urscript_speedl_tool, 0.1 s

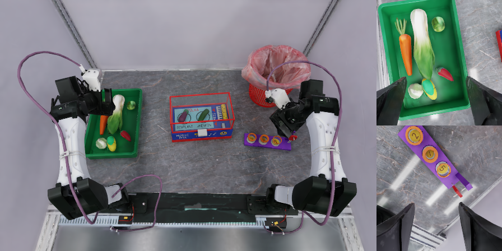R 350 740 409, -18 91 37, 73 -14 67, 60. L -350 691 489, 10 65 76, 99 0 -14, 81. Camera 949, -2 87 49, 100 3 0

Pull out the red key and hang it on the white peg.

speedl(in_tool([0.065, -0.050, -0.053, -0.22, 0.26, 0.64]), a=5) # right
rq_move(67) # right
speedl(in_tool([0.000, 0.000, 0.000, 0.00, 0.00, 0.00]), a=5) # left
rq_move(2) # left
